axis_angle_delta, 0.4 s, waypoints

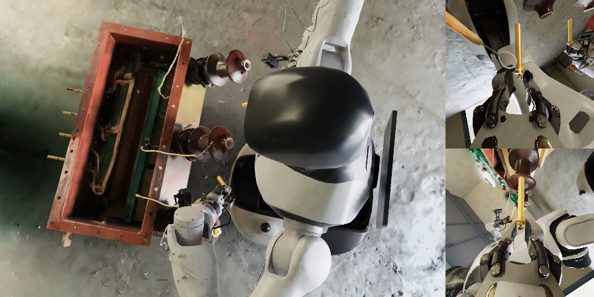R 104 -252 945, 53 75 -39, -63 4 -77, 16. L 194 108 1016, -32 -49 -81, 9 -87 49, 16. Camera 198 162 2134, 3 -17 -99, -98 -18 0

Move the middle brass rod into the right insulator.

right position: -0.2 -11.7 -0.2; rotation: -1.00 0.04 0.08 16.0; gripper: 0.0
left position: -0.3 -9.1 0.9; rotation: 0.65 -0.40 -0.65 26.1; gripper: 0.0
